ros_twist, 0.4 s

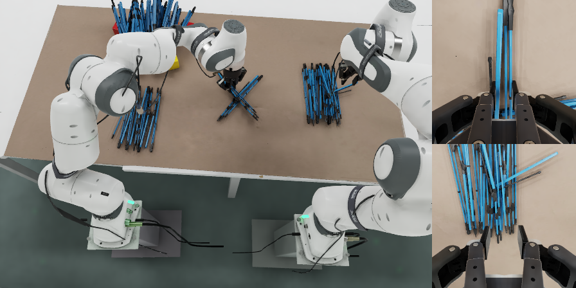R 469 -452 174, 0 0 -100, -1 -100 0, 37. L 511 -25 18, -4 -3 -100, 62 -79 0, 22. Camera -188 -4 1097, 38 2 -93, 7 -100 0

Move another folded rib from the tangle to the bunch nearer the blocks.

right_twist: {linear: {x: 0.000, y: 0.000, z: 0.000}, angular: {x: 0.00, y: 0.00, z: 0.00}}
right_gripper: {position: 0.038}
left_twist: {linear: {x: -0.030, y: 0.075, z: 0.077}, angular: {x: -0.02, y: -0.03, z: -0.10}}
left_gripper: {position: 0.000}
